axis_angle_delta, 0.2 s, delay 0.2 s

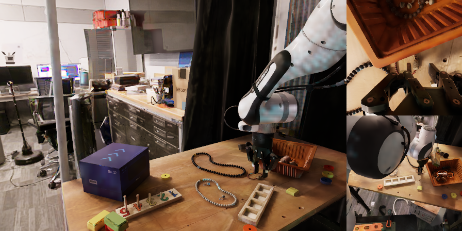R 477 -302 28, -2 1 -100, -97 24 2, 34. Camera 128 478 466, 70 -67 -25, -69 -72 -3

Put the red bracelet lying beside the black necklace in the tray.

position: 0.4 -0.2 -1.1; rotation: -0.53 -0.71 -0.48 1.3; gripper: 3.4
